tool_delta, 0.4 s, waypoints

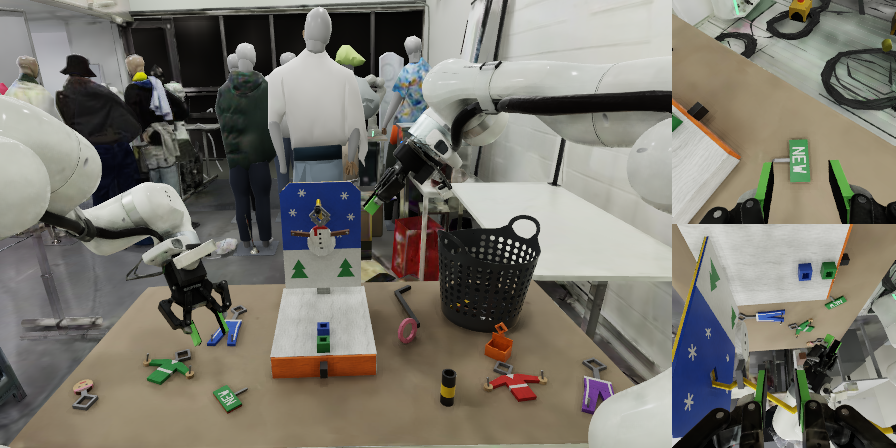R 73 273 876, -63 77 -3, -2 -6 -100, 28. L -258 473 691, 46 70 -55, -76 -1 -65, 48. Camera 611, -1 34 94, 100 2 0

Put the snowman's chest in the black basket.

R459535558501480490499 L500500500500500500499
